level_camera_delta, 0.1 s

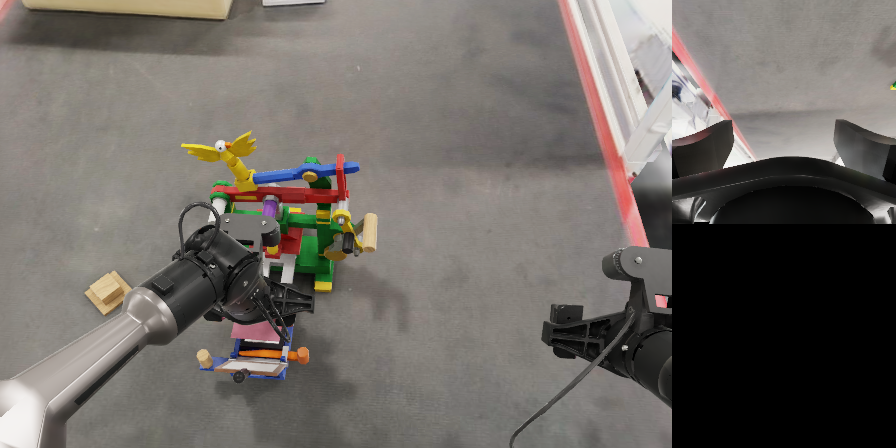R 291 563 254, 1 79 62, -100 -1 4, 85. L -105 690 321, 4 97 22, -99 2 10, 65. Camera 795, 0 83 56, 100 0 0

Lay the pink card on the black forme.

R500500500500500500501 L504500505503498502496
